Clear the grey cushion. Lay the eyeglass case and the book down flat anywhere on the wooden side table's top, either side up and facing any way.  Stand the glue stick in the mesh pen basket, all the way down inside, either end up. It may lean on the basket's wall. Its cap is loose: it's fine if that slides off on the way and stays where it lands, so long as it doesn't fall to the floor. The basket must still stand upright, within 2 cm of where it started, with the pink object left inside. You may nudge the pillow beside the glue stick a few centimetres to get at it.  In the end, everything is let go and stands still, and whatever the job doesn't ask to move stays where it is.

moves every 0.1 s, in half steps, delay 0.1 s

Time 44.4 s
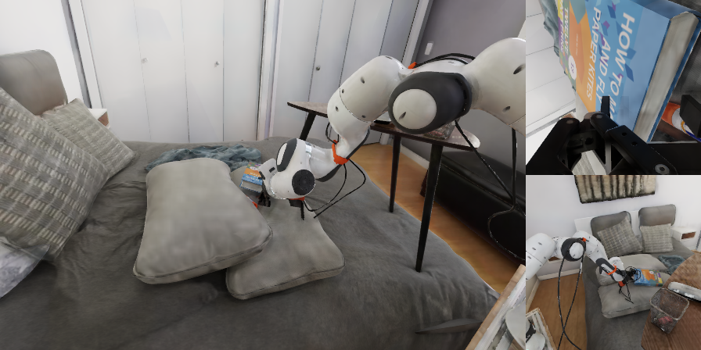C526 R503632489467551579490582443067e581519385

hold
hold
hold
hold
hold
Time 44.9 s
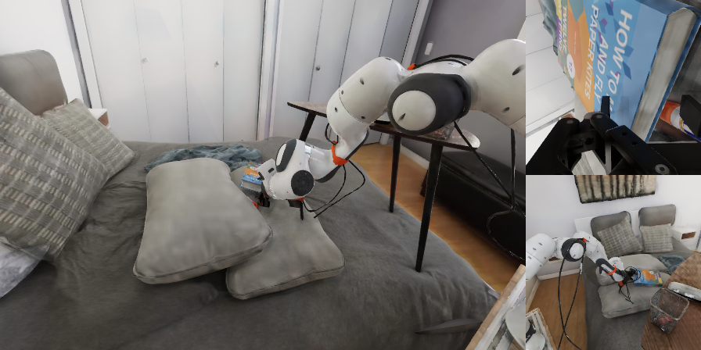C526 R503633488467551579491582443067e580520385

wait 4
R502500504
R503500508500502500500
R503502512
R503504516500504500500
R503506518
R501508520498504498500
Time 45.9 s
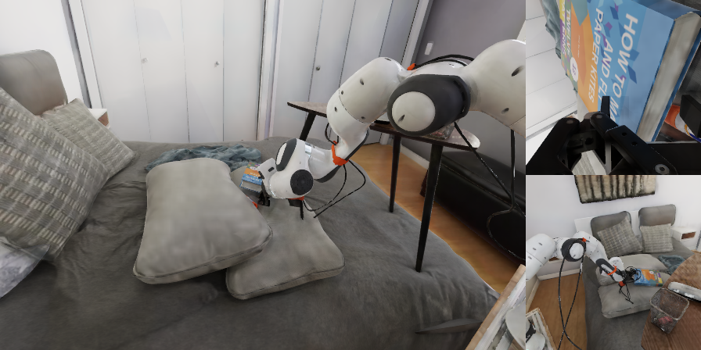C526 R504632490468551580490582444067e580520385

R501508518
R501510518
R501510520
R503510520496502500500
R503508516
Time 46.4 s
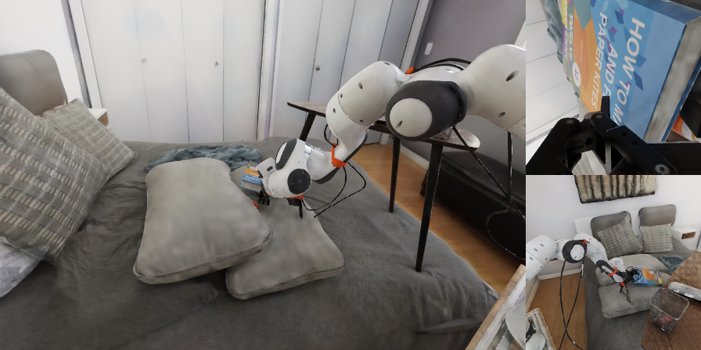C526 R504633492470551581489582444067e581523386

R503506512
R501506508
R500506506
R500506504
R502506504
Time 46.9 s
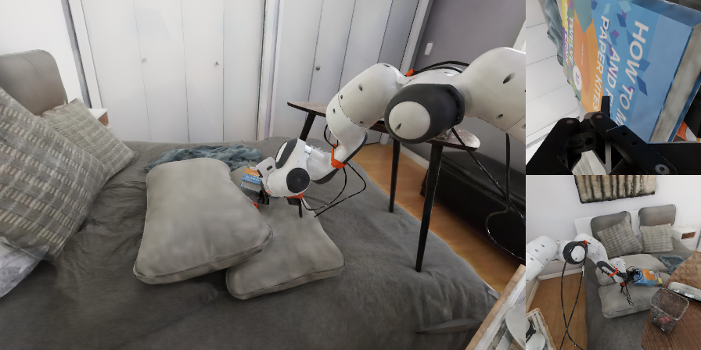C526 R504633494471551581489582444067e581524387

R502504504
R502502504
hold
hold
R498500496
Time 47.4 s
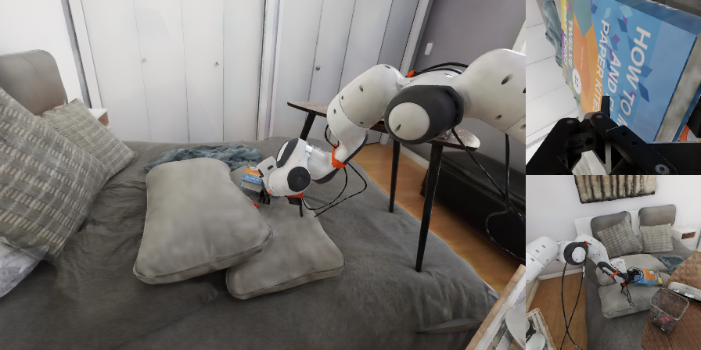C526 R505634495471552580489581443067e582525387

R498500496
hold
hold
hold
hold
R502500502502500500460
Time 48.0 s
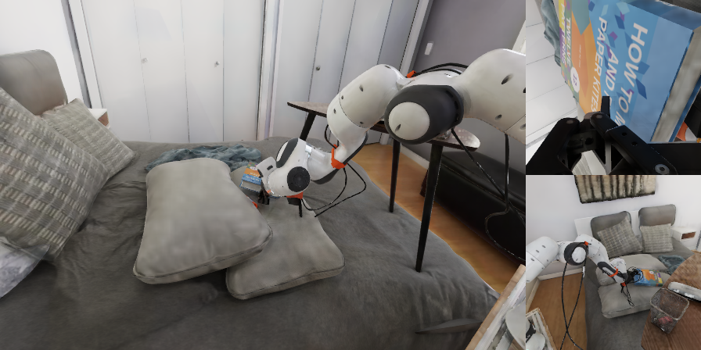C526 R504634494471552580489581443067e582525387

R502500502502500500460
R502500502502500500460
R502498500502500500460
R502500500502500500460
R502500500500500500460
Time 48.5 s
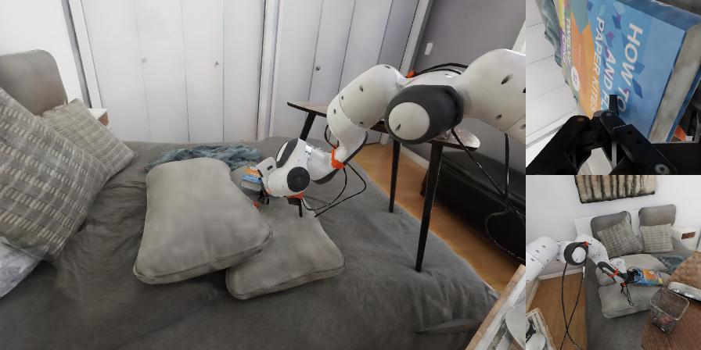C526 R504634494471552580489581443055e582525387

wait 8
R502486496508496495490
R504474494513494491490
R503456488523490486490
R503438482529488482460
R500412476535486480460
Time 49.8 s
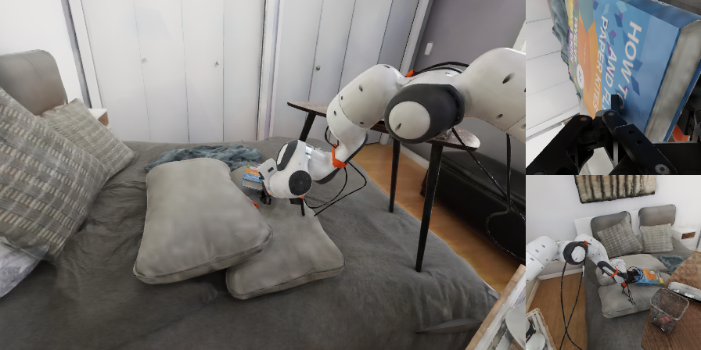C526 R505633495470548583495586449050e581523386

R500392472539486479460
R504364472541490483460
R510348471543496489460
R514334475540502497461
R518326477538506503464
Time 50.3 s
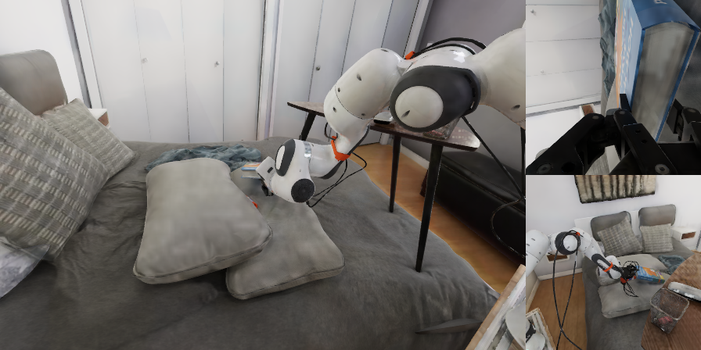C526 R505617493469530590508595471036e576514378

R517354487530506506464
R520346493531508510464
R524338494533510512490
R522364496529508510490e518432469
R518396497519508507490e516446477
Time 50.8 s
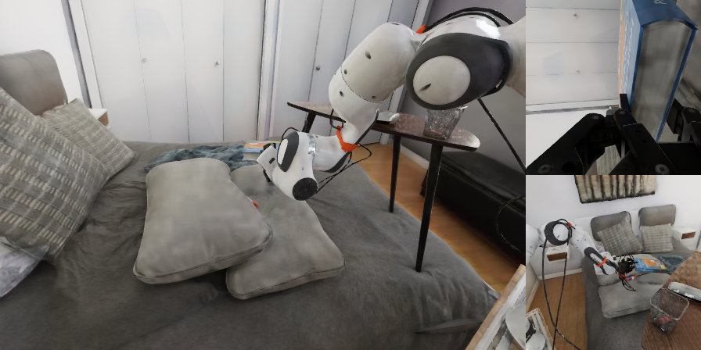C526 R506597491470513594505599488036e576503370

R514428497512506505490
R512444499508504503490
R508450499508504503490
R504448500508504503490
R502454500508504503490
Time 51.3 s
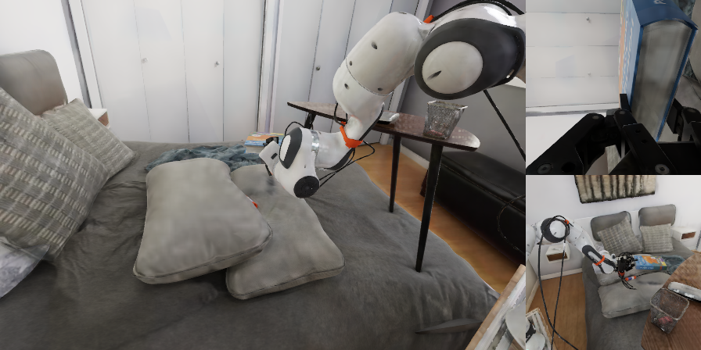C526 R507592491471509595503600492036e577499369

R502466498504502502490
R504482498
R506496500
R504504502
R502506504
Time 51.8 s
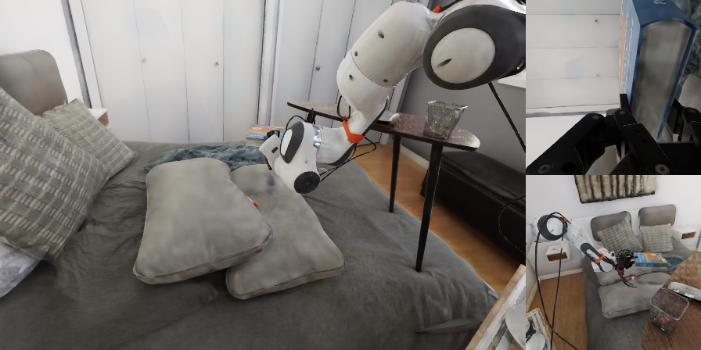C526 R507586490472506596501600494036e578496367

R500504504
R496502504
R496502504
R496502504
R496502502
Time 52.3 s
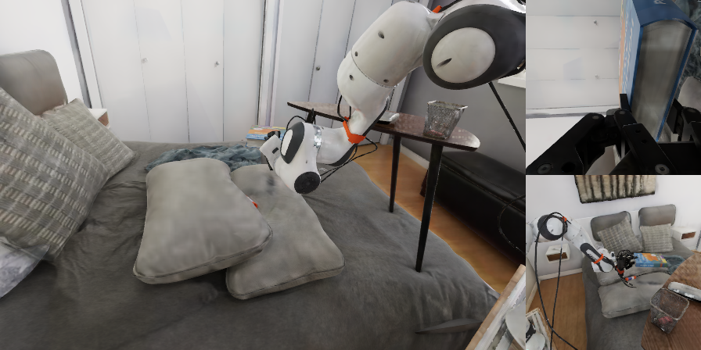C526 R508586490472506596502600494036e578495367

R504486502502508500490
R512468501502518500490
R522446502502528500490
R526428502502532500490
R541410507502538500490
R553400514502542500490
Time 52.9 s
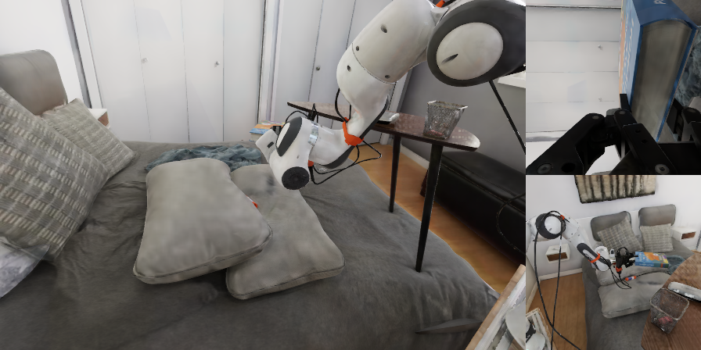C526 R512580491488505599501600495036e578494365

R568398525502546500490
R577400535502546500490
R577418543502540500490
R572436549500534500490
R570450555500530500490
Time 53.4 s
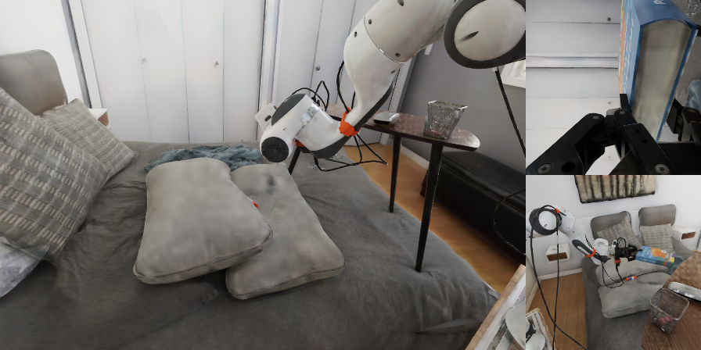C526 R526562495518503598500600497036e581488364

R545466543500518500490
R541472547500514500490
R544476553502514500490
R552474561502516500490
R538480552502512498490
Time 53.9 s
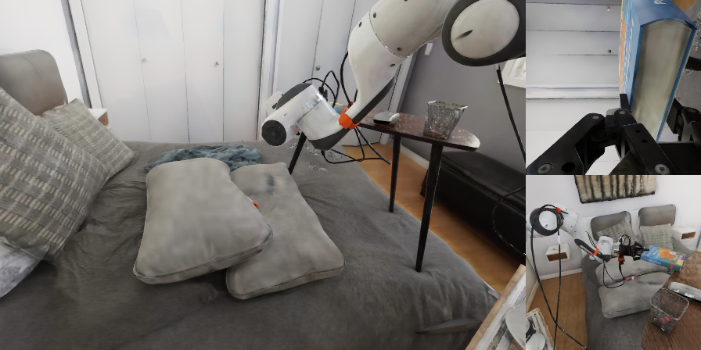C526 R539557503532504595499600496036e584488367

R538484558502510498490
R540486561504512498490
R547486569504512498490
R530490558504510498490
R534494562504508498490
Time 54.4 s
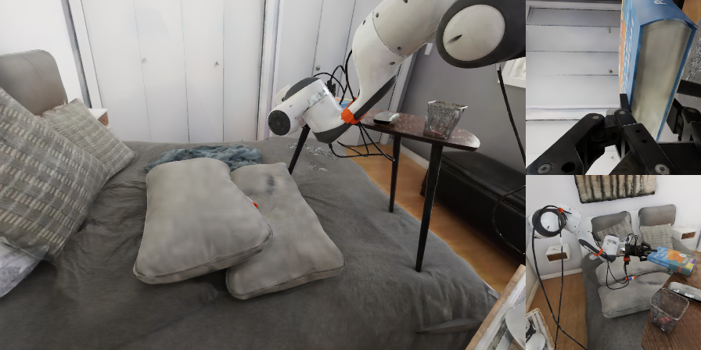C526 R551554512541504591499600496036e586489372

R537496566504506500490
R543498569504506500490
R545504573502504500490
R541508573502502500490
R531512568
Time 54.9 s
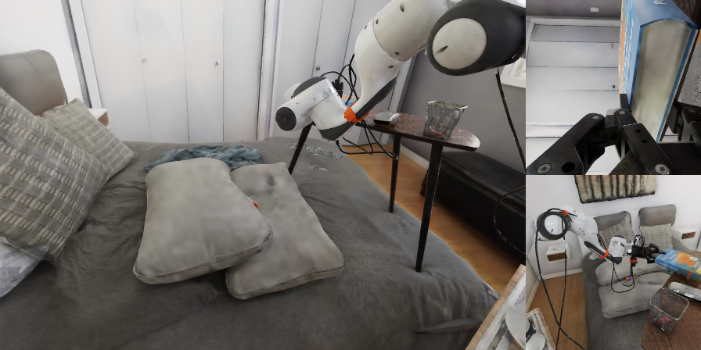C526 R562553521548502588499600498036e587492377

R512510551
R503510546
R499508540
R499508540
R501508540502494498490
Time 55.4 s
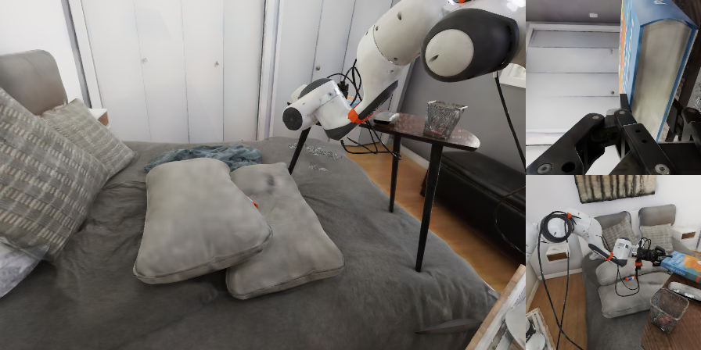C526 R568555527549503587499600498036e589494381

R501506540502494500490
R499506538502494500490
R497506538502492500490
R496506536502492500490
R494504534502492500490
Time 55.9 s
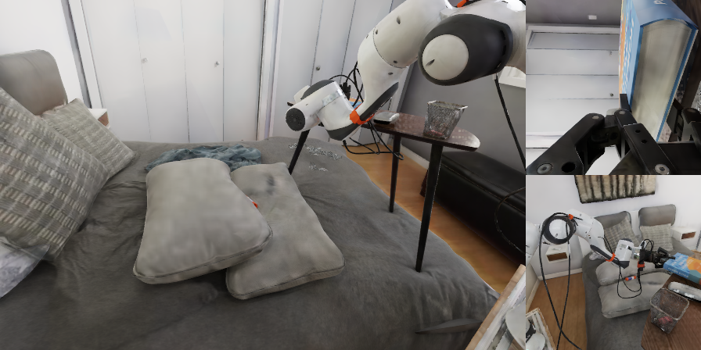C526 R572557529550503586499600497036e589496382

R490502531502492500490
R486500527502492500490
R484498525504492498490
R482498525504492498490
R484498525504492498490
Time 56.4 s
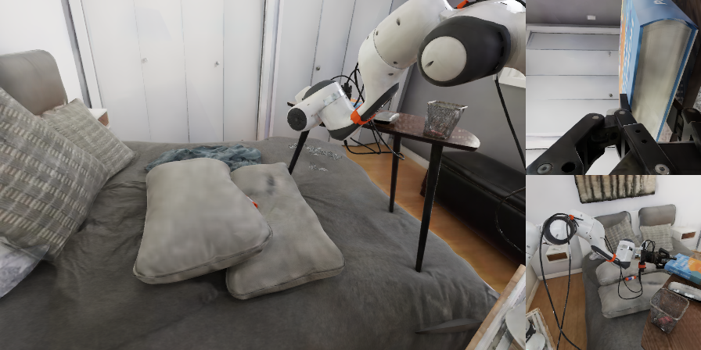C526 R573557531550503586499600497036e590496383

R486500523502492498490
R491500517
R495500508
hold
hold
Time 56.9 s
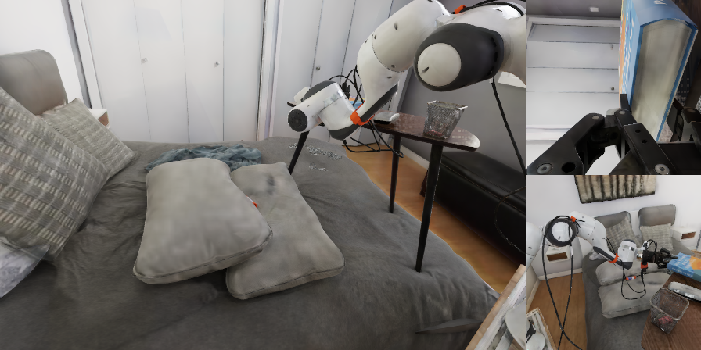C526 R571557534547502588500600498036e590498385

hold
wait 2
R502508496
R502516496
R502522498
R504526498
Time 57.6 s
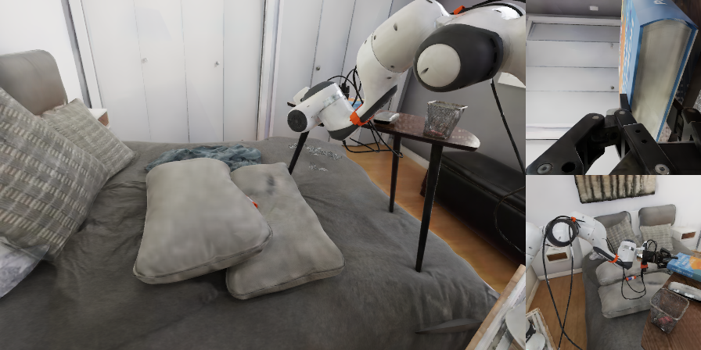C526 R570558534547502588500600497036e590499385

R504526498
R504522500
R504520500
R502518502
R502518502
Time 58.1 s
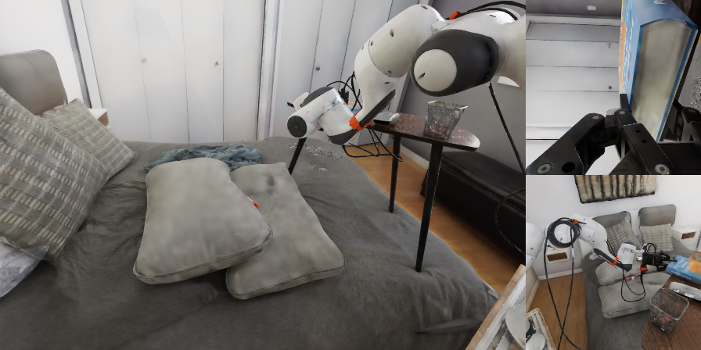C526 R570563533546503589500600497036e589501385

R502512502
R504512500
R504510500502502504521
R504510500502504504521
R504510500502504504521
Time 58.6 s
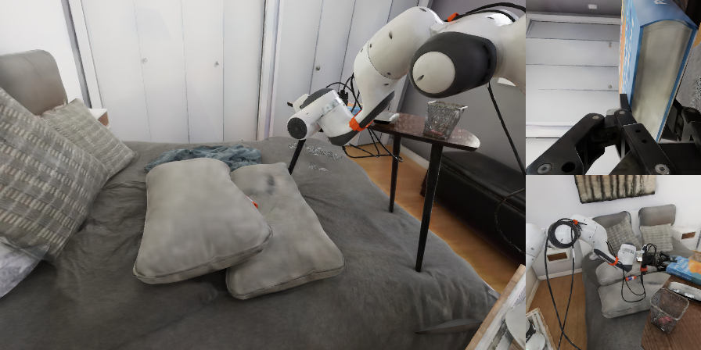C526 R570563534546502589501600497039e589501385

R504514498500502504513
R504520496
R506524496
R504520496
R504514496
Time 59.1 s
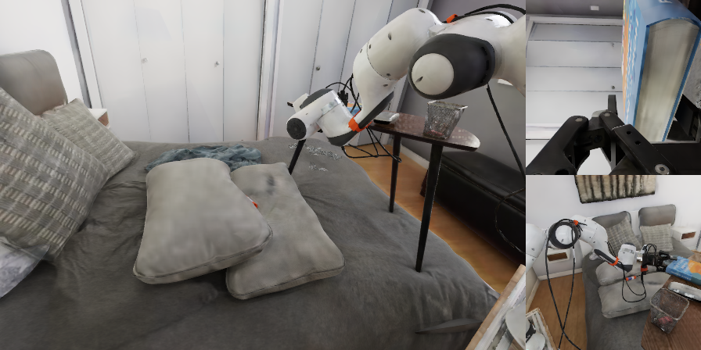C526 R570563534547501588500600499056e589502386

R504506498
R502502498
hold
hold
hold
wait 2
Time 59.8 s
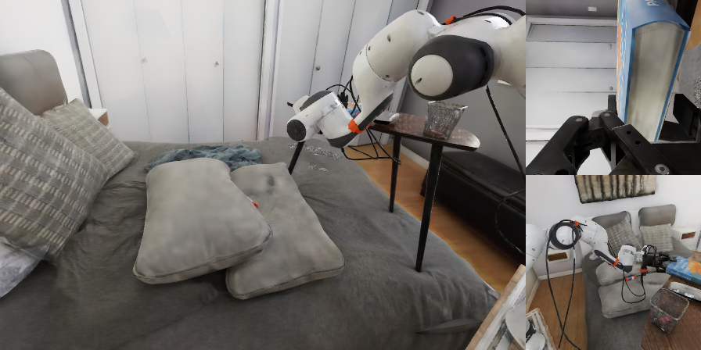C526 R571565534547502588499600498056e589502386

hold
hold
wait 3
R477498480
R455500461
R451500455
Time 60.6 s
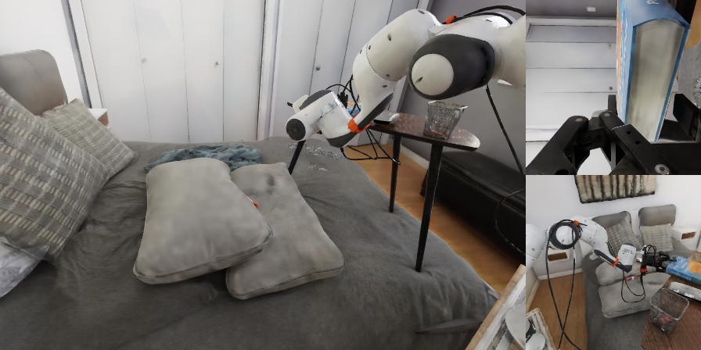C526 R569564533547503588498600498056e588502386

R465496464
R485496479
R503496490502504496460
R510496493502504496460
R510496495502504496460
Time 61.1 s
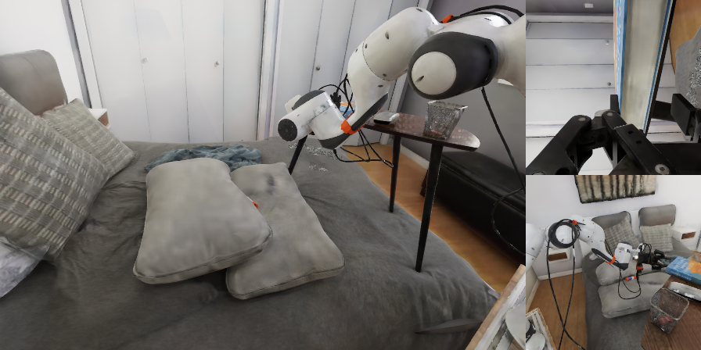C526 R562565529546503589497600498048e587502384

R510498495502504496460
R508498495502502496468
R508498495500502496478
R506500496500502496488
R506500496
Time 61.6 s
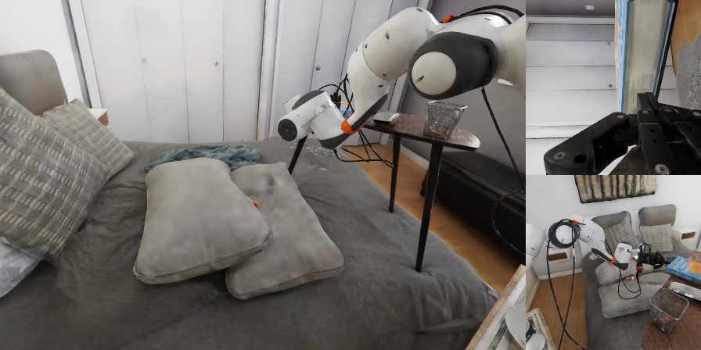C526 R563564529547503588498600498002e587502384

R504500496
R502502496
hold
hold
R498498498
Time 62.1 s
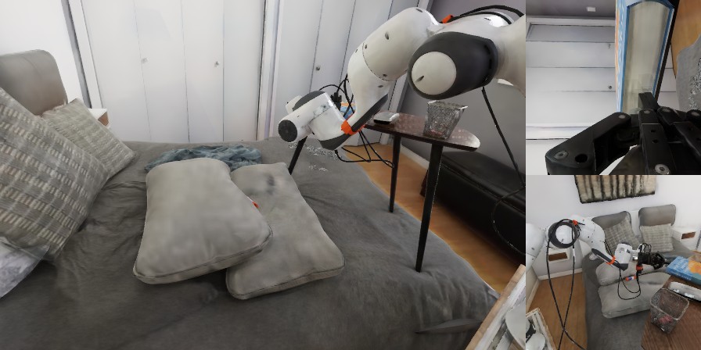C526 R564565529547503588499600498000e587502384

hold
hold
R508498505
R515498513
R526498522
R530500530
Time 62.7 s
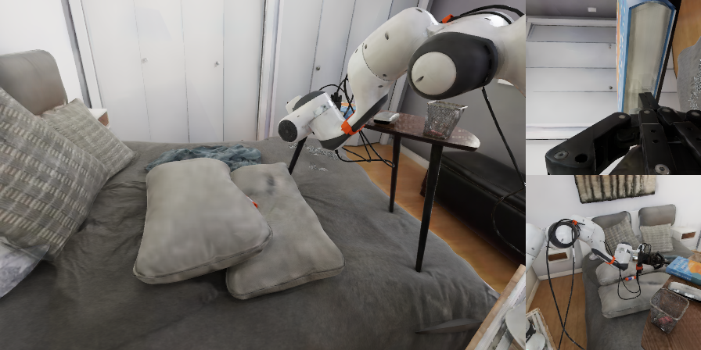C526 R565564529548502588499600498000e587502384

R535504536
R533506538
R531506540
R523506537
R516506535
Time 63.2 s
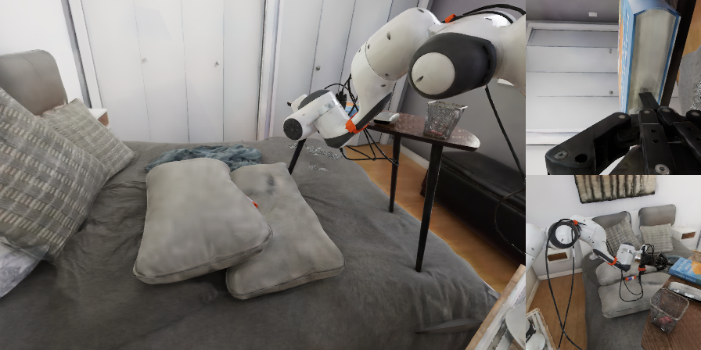C526 R570564532549502587499600498000e588502385

R512506535
R512504535500494500500
R513504537502494500500
R513504539502494500500
R511504539502494500500
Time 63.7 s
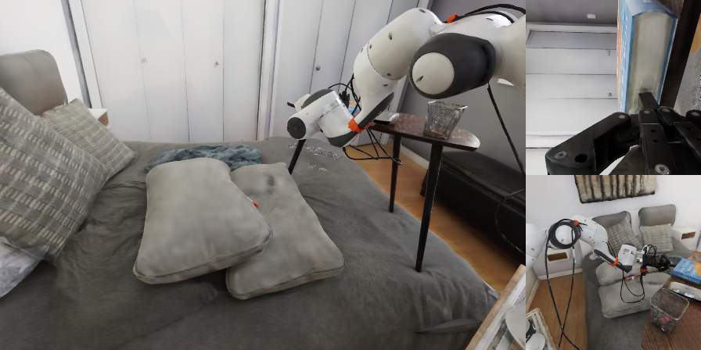C526 R573564533550503587499600497000e589502386

R506504536502492500500
R500504534502492500500
R498504530502492500500
R496504528502494500500
R496504528502494500500
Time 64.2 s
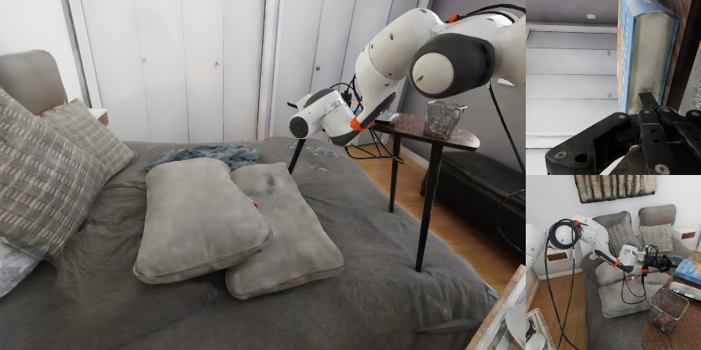C526 R575564535550503587499600497000e590502387

R496504528502494500500
R496506526502494500500
R495506520
R497506512
R496504504
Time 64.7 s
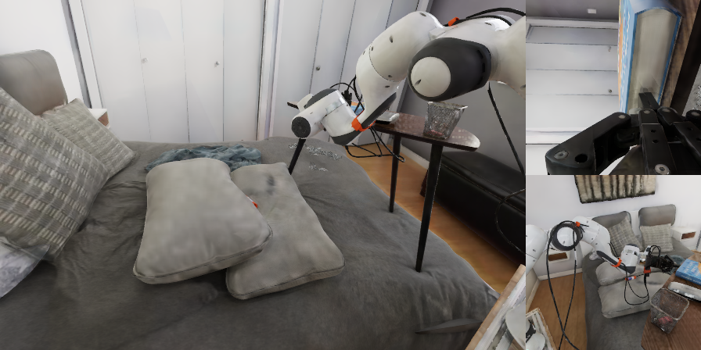C526 R575564538548502588500600497000e590503388

R496502498
R498500496
R498500496
R498498496
R498498496
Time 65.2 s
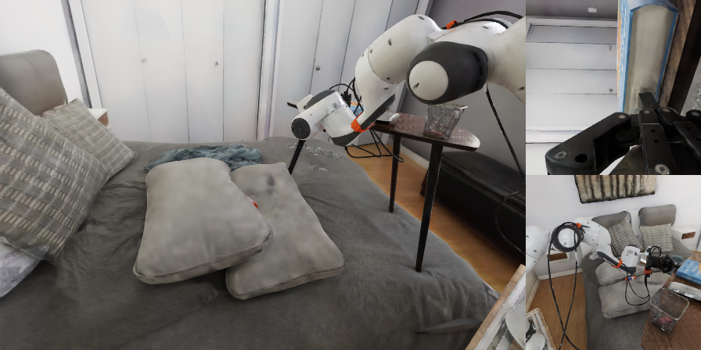C526 R575564539547502588500600498000e590504389

R498498496
R498498496
R498498496
R498498496
R498498496
R500498496
R500498496
R500498496
R502498496
R502498496
R504498498
R504498498
R504500498
R504500498
R504500498
R504502496
R485500481
R463498464
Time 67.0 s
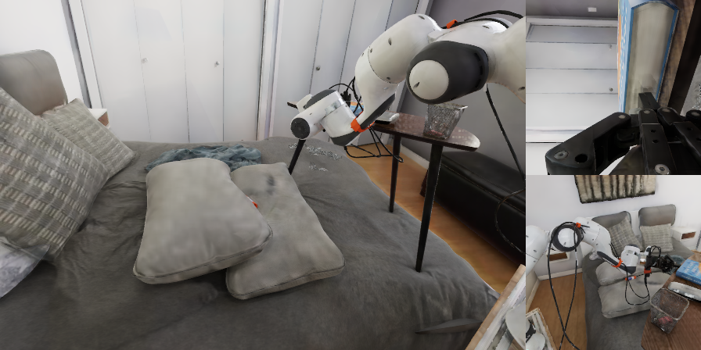C526 R574564538547502588499600498000e590504388

R442498448
R431496435500502502500
R444498440
R448508439497504508500
R452516439493506513500
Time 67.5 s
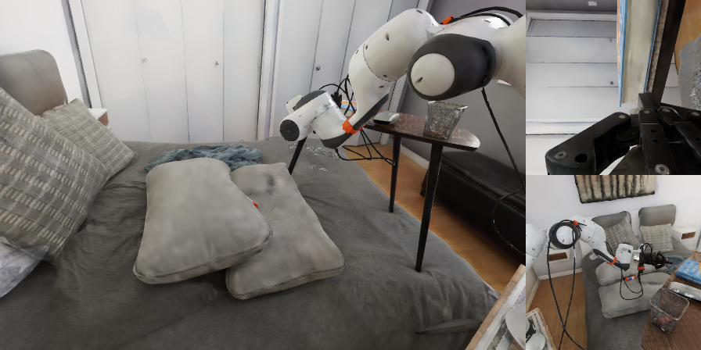C526 R562564530545502589499600498000e587502384

R449520435491506517500
R466514450493506513500
R468522448491506519538
R468534446488506527538
R468538448488506529534
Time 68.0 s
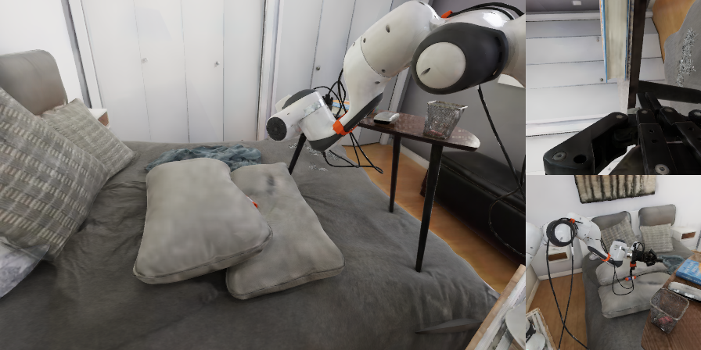C526 R552567520544510589489599494009e585499380

R462548444485506537525
R460558443481504543515
R460566443477502548506
R462568446477502550500
R466568448476504552500
